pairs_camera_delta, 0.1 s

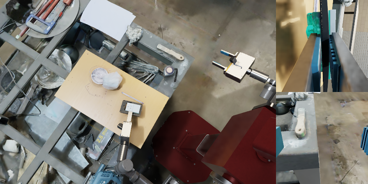R 445 -188 1286, -74 -48 47, 61 -77 19, 74. L -43 124 1279, 15 -80 58, 6 -57 -82, 7. Camera 1346, 0 -22 -98

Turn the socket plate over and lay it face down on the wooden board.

R: position x=+3 y=-1 z=+1 rotation rx=+0.0 ry=+0.1 rz=-0.1 | L: rotation rx=-0.1 ry=+0.1 rz=+0.0 grip=-7
